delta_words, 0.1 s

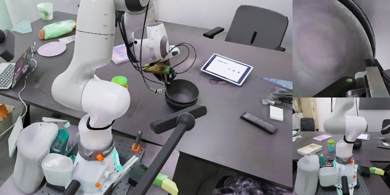R 114 789 1144, 22 97 4, -87 18 45, 4. Camera 899, 0 61 80, 100 0 0

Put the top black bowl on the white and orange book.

R left 18 up 74 tipnear 1 tipleft 1 close 4
